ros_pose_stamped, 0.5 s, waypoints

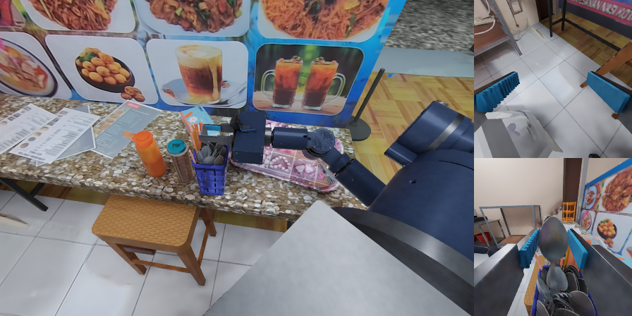R 521 -291 260, 77 64 -3, 64 -77 -5, 37. L 580 421 -158, 75 1 -66, -1 -100 -3, 91. Base. Head -42 50. Camera 133 -55 682, 48 -43 -76, -67 -74 -1
right_pose: {position: {x: 0.5212, y: -0.2911, z: 0.2603}, orientation: {x: -0.679, y: -0.229, z: -0.650, w: 0.254}}
right_gripper: {position: 0.0374}
left_pose: {position: {x: 0.5796, y: 0.4207, z: -0.1578}, orientation: {x: -0.912, y: 0.012, z: -0.411, w: 0.009}}
left_gripper: {position: 0.0914}
base: {forward: 0.0000, left: 0.0000, turn_left: 0.000}
head: {pan: -0.734, tilt: 0.873}

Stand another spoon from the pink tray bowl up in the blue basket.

right_pose: {position: {x: 0.5241, y: -0.2927, z: 0.2386}, orientation: {x: -0.686, y: -0.234, z: -0.643, w: 0.249}}
right_gripper: {position: 0.0000}
